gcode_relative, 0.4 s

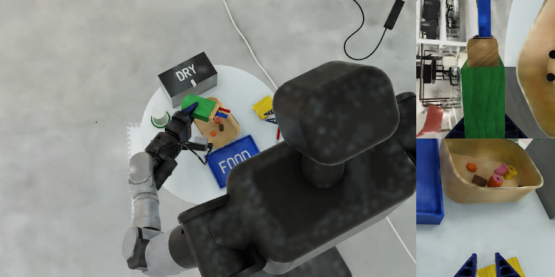R 277 -137 66, 43 78 -46, 86 -20 47, 18. L 396 61 123, 44 -85 -30, -30 17 -94, 24. Camera -32 246 1377, 25 -13 -96, -47 -89 0

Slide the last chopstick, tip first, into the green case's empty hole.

T1 G91 G1 X0.0 Y-13.1 Z-5.8 A-6.3 B0.8 C14.4 S18.1
T2 G91 G1 X0.0 Y0.0 Z0.0 A0.0 B0.0 C0.0 S0.4
